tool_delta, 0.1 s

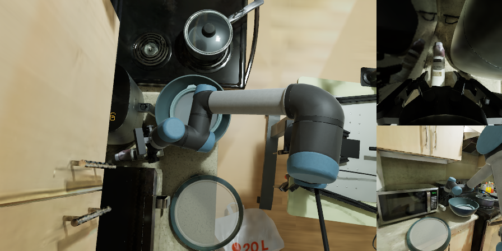R -170 1225 111, -41 90 -12, -20 4 98, 68. Camera 1325, 0 99 16, 100 0 0

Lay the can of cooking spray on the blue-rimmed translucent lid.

R497500505500499500501
